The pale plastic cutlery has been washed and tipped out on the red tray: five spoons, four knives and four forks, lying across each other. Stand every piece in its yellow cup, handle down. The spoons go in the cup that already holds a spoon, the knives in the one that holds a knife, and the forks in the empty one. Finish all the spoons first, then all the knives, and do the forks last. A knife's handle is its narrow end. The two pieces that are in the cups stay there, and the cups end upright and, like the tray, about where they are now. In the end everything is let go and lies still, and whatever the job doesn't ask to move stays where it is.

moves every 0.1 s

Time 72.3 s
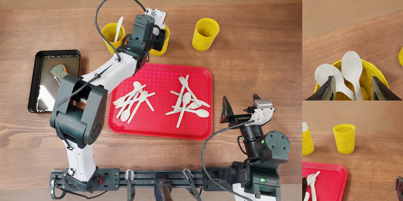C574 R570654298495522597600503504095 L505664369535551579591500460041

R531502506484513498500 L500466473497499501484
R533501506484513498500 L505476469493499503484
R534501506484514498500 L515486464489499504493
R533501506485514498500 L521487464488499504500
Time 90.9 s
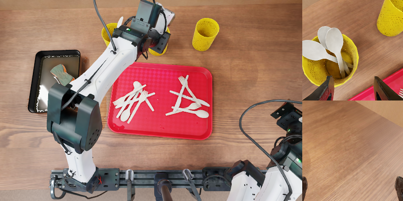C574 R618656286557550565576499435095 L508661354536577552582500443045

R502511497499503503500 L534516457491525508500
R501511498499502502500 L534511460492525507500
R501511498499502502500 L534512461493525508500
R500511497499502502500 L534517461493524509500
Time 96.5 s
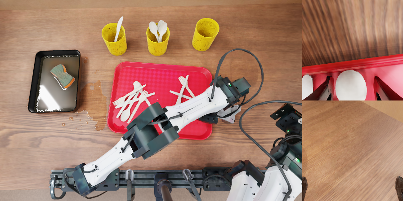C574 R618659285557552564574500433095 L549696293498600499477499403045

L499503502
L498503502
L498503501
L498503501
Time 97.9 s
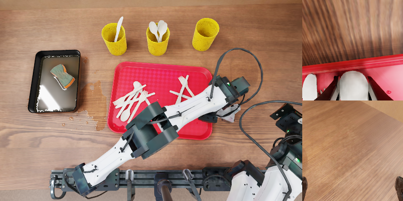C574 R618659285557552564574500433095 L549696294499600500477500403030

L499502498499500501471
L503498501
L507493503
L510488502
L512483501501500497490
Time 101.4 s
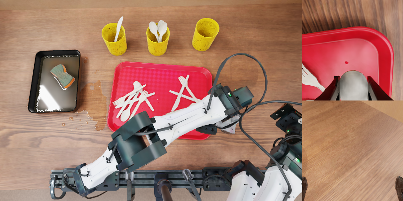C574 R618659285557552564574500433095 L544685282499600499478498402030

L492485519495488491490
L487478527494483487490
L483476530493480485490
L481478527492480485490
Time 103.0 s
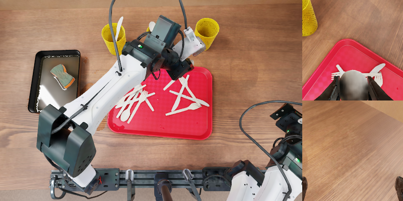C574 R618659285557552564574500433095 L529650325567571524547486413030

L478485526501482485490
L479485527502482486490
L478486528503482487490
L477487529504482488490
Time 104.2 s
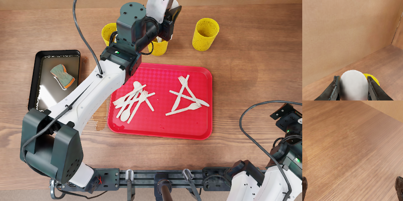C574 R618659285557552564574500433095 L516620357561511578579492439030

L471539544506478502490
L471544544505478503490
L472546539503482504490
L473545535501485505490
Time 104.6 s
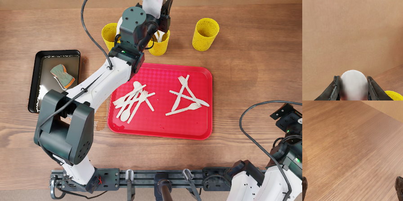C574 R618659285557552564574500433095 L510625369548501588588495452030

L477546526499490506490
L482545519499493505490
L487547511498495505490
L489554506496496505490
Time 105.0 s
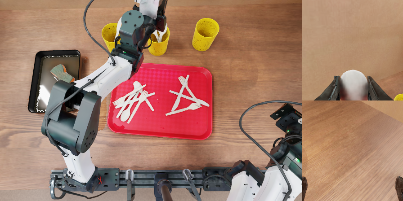C574 R618659285557552564574500433095 L507630373544497590590497456030

L488564503495496505490
L488569502494496505490
L487571501493496506490
L487569501493496506490
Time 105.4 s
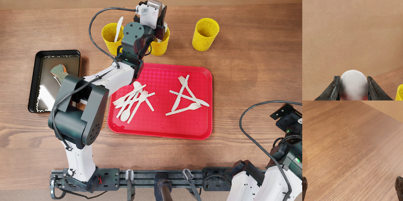C574 R618659285557552564574500433095 L507640373544497590590497456030

L488555501494496505490
L488552501494496505490
L488550500495497505490
L487552499494497505490
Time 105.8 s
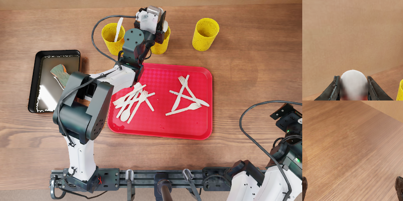C574 R618659285557552564574500433095 L507646373544496590590497456030

L487552500493496506490
L488549500493496506490
L489542499494496505490
L489541499495497505490
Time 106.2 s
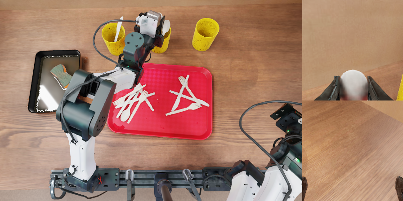C574 R618659285557552564574500433095 L506651373543498590590497457030

L489542499495497505490
L489544499494497505490
L488544498494497505490
L488540498494496505490
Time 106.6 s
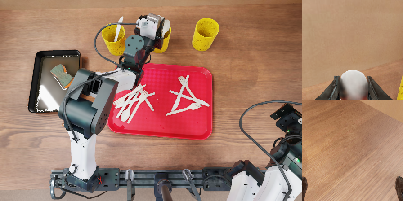C574 R618659285557552564574500433095 L506654372543498590590498457030

L488537499494496505490
L488535499495497504490
L488535499495497504490
L488535499494497505490
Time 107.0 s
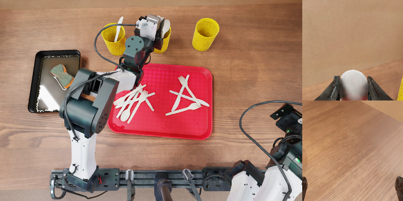C574 R618659285557552564574500433095 L506655372543497590590498457030

L488535499494497505490
L489534499494497505490
L489534499494497505514
L491528499495497504512
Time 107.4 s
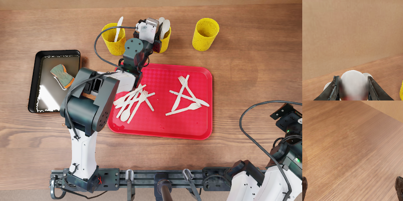C574 R618659285557552564574500433095 L505660372543501590590498457031

L494515500498498502510
L497504500
hold
hold
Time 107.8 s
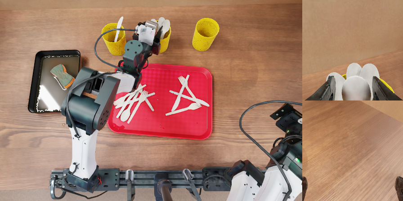C574 R618659285557552564574500433095 L503663372541504591591499459042

hold
hold
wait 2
R493501501499496501460 L498498496
R486501501497491502460 L496496492
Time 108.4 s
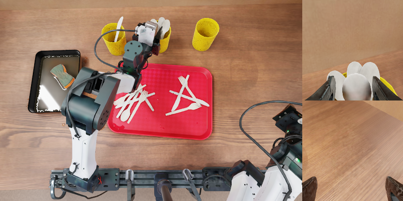C574 R617660285556554563575501434065 L503665371541505591591499459042

R477502502496485503460 L493490485
R470500505496479502466 L492477481
R465498506496475502478 L486470477501498499500
R463498507495473502494 L483463475502497498500
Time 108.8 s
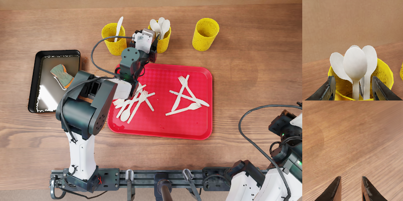C574 R608661285540561568586501449022 L499666364540509591592499460042

R462498507495472502500 L476463475502494498500
R461498507495472501500 L471469474501492497500
R460499507496471501500 L467478474499490498500
R459500507495471500500 L465482474497489497500
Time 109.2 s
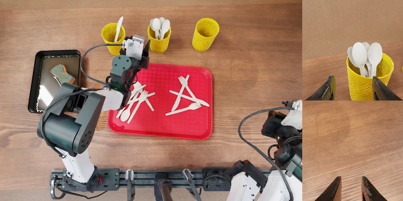C574 R597660286520567572596501473022 L490663355533512594594499467042

R459501506494471500500 L464481474497488496500
R459502505494471500500 L463480474498488495500
R461502504494472500500 L463480475498487495500
R461503504493473500500 L463483474498487496500
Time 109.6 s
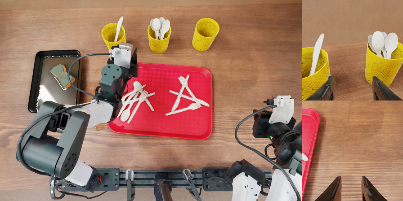C574 R586661287501572569600500498022 L480662347523518596597498477042

R461503503493473499500 L463483474498487496500
R462503502493474499500 L463484474498488496500
R463504501493475498500 L463485474498488496500
R464504501492475498500 L464485473499488496500
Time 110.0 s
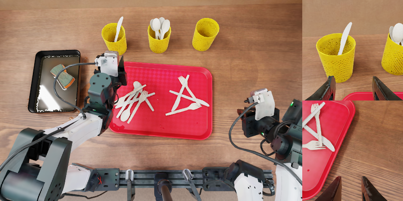C574 R571661288480578559595500531022 L466661336509525596600497492042

R466505500492476497500 L465486473499488496500
R467506500492477496500 L465487473498488496500
R467506499493477495500 L465488473498488496500
R468506499493477494500 L465487473499488496500
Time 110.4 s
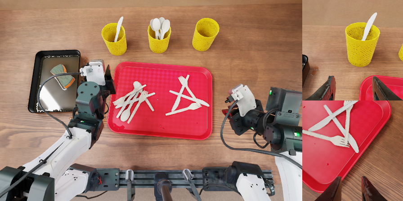C574 R559662289468583546583501556022 L454661326497532595600497504042

R468506499493477493500 L465487474499488496500
R469506499493477493500 L465489474499488496500
R469506498493477492500 L466489474499489496500
R469505499495477492500 L467491473499489497500
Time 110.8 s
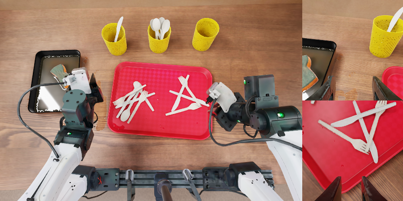C574 R547663289464588529565502576022 L441661317484538591598498518042

R469505499495476492500 L468491473499490497500
R470506499495477492500 L469492473498490497500
R469506499496476491500 L469492473498491497500
R469506498497476491500 L471492474499492497500
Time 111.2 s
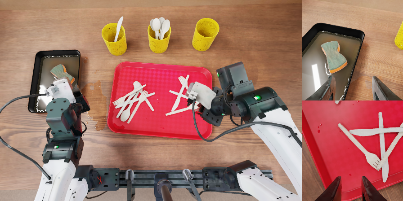C574 R536663290464592515543501591022 L428661306471545585594498533042

R470507498497476491500 L472490476499493498500
R470507499497476490500 L473490476498494499500
R470507499498475490500 L474489478498495500500
R470507500499475490500 L475483480500496501500
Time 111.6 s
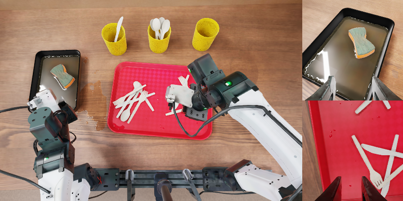C574 R524664290470595504517501599022 L416665296461553575589500546042

R471507499500475490500 L479479485501498501500
R471507500500475490500 L482476488502499502500
R471508499500475490500 L492476497504502502500
R470508500501474490500 L500476503505504502500
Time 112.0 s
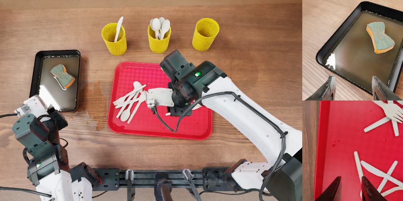C574 R513664291478598498491500600022 L410665290457556571586501551042

R471509500501474490500 L504477506506505502500
R471508501502474490500 L503477506506503502500
R471509501503474490500 L502478505506503502500
R471509501503474490500 L501478505505502502500
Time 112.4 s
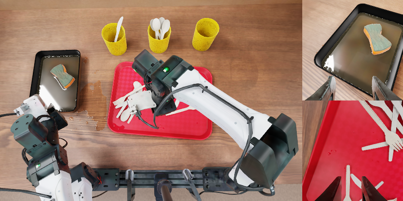C574 R503665292486599495468500595022 L410663290458555572587500550042

R471509501504474490500 L501482504504502502500
R471510501504474490500 L501490502
R472510501505473490500 L501497501
R472511502505473490500
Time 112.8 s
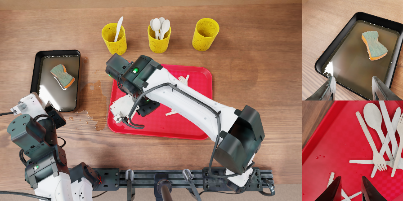C574 R490666292496600498441499581022 L411659291458552575587500549042

R472511502506473491500
R472511503506473491500
R474512502506474491500
R477513503506476492500
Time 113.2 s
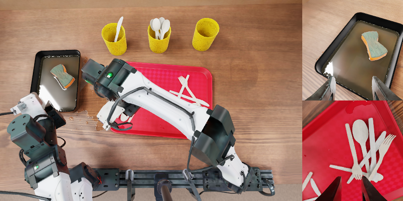C574 R479666293501600505422497562022 L411659291458551575587500548042

R485513502504482492500
R491516502503486493500
R494519503502489494500
R496520503502490494500
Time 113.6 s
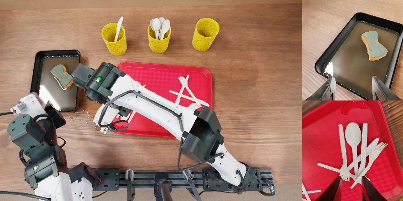C574 R475668294504600509414499551022 L411659291458551575587500548041

R498518501501493495500
R499517501501495496500
R500517501500496496500
R503520500499497495500
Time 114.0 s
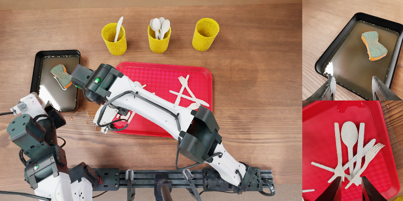C574 R473670295503599511412497547022 L411659291458551575587500548041

R504523499499498495500
R505525499499498495500
R507523497498498494500
R508518497498499494500
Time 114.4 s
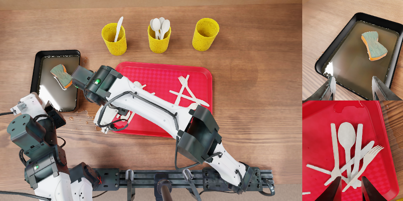C574 R473672296502599511411497546022 L411659291458551575587500548041

R507515497498499494500
R507515497498499494500
R507515497498499495500
R506515498498499495500
R506514497498499495500
R504510498499500496500
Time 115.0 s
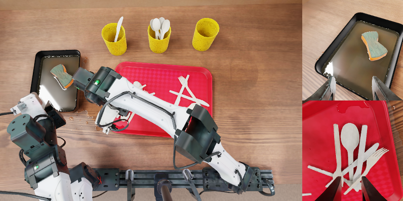C574 R474675295505599510411500545022 L411659291458551575587500548041

R503506499
R501502499
hold
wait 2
R502508502504500498495
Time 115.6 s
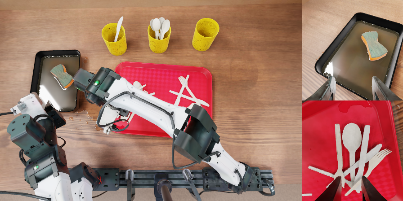C574 R474676295507599511411502545021 L411659291458551575587500548041

R503516504508500496495
R506523508512500494500
R507523511515500494500
R508522512514501494500
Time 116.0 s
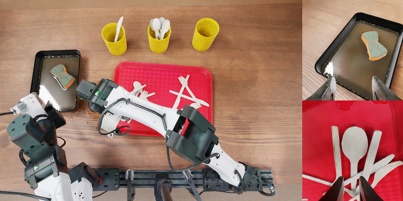C574 R476687296514597520410504543017 L411659291458551575587500548041

R508519512513502495500
R505515511510502498500
R505516508506502498500
R503513506504502499500
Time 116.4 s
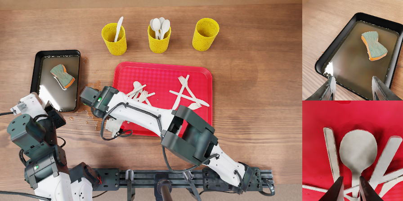C574 R478693299517594528410503544017 L411659291458551575587500548041

R502512505
R502510504
R502509503
R503508502
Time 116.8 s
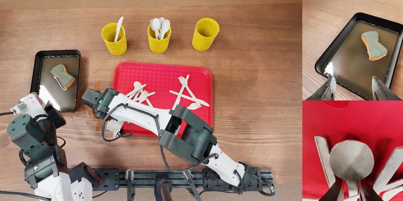C574 R478696299517594530410502544017 L411659291458551575587500548041

R502505502
R501504503
R501503502
R501503502
R501503502
R501503502
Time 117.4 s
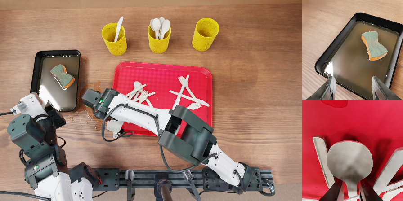C574 R478696299517594531410502544017 L411659291458551575587500548041

R501503502
R501503501499501500483
R501503500499500500483
R502503499499500499491
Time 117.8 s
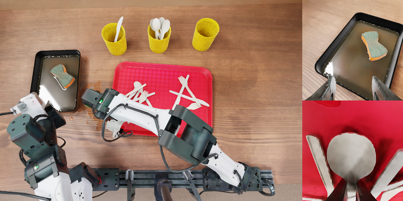C574 R477696300516594531410501544010 L411659291458551575587500548041

R502503498499500499491
R502503499499500499491
R498500501498500500491
R495497503497500500491
R491492504495500503491
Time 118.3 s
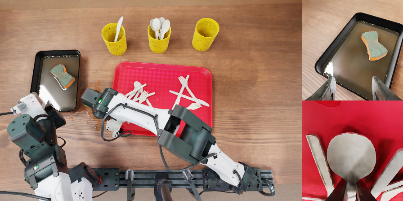C574 R477696300518594530410503544010 L411659291458551575587500548041

R488486504492500505491
R488481497487500509491
R488477491484500512491
R486475482482499513491
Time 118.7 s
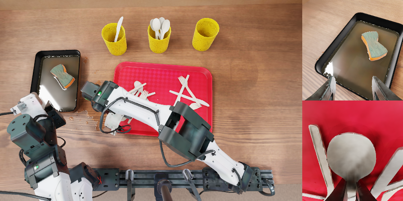C574 R477695300517596522411505546010 L411659291458551575587500548041

R484474473481499514491
R480473465481498515491
R476472462483498516491
R476467462483499516491
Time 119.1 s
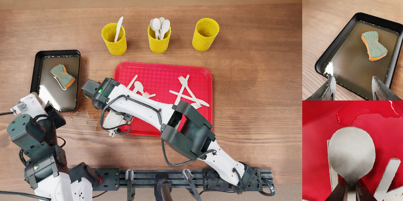C574 R476693294511599506412508546010 L411659291458551575587500548041

R477462461484499516491
R477454465486499515491
R477447472488499516491
R478443482492500516491
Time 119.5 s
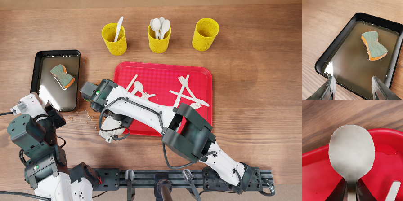C574 R474690284507599489412512545010 L411659291458551575587500548041

R479442491495500516491
R482448495498500514491
R483455498501499513491
R487462499502499511491
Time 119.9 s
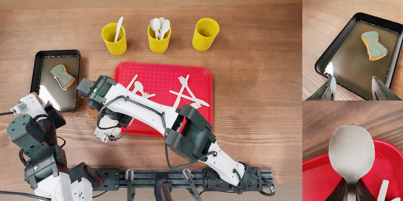C574 R472685282503599484411510545010 L411659291458551575587500548041

R489464500503499510491
R489464501503499510491
R489465501503499510491
R490468501503499509491
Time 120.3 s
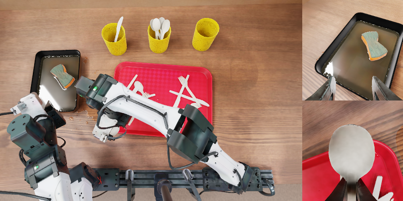C574 R470680282499599485411506546010 L411659291458551575587500548041

R494476501502499507491
R497488500501499503491
hold
R501503500
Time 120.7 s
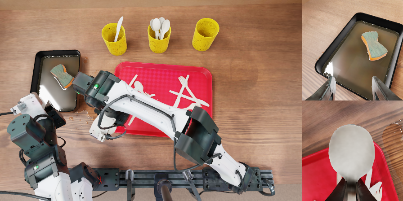C574 R469675282494599486411501545010 L411659291458551575587500548041

R500504500
R500504500
R500504500
R500504500
R500504500
R500504500
R500504500
R501504500
R501504500
R503503504499505499491
R506502509498509500491
